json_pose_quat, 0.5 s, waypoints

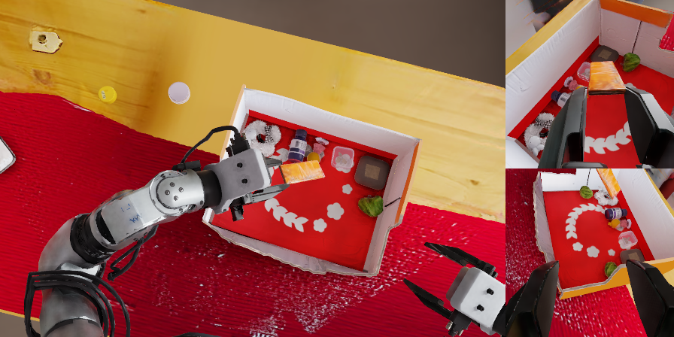R 239 -203 197, 32 78 -54, 95 -29 15, 48. L 312 6 163, 47 -74 -48, -86 -51 -5, 27. Camera 162 3 857, 21 6 -98, 26 -96 0
{"right": {"position": [0.239, -0.203, 0.197], "rotation": [0.231, -0.684, -0.551, -0.419], "gripper": 0.048}, "left": {"position": [0.312, 0.006, 0.163], "rotation": [0.235, 0.739, -0.438, 0.454], "gripper": 0.027}}

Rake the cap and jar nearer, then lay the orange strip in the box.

{"left": {"position": [0.294, -0.084, 0.097], "rotation": [0.283, 0.662, -0.628, 0.296], "gripper": 0.000}}
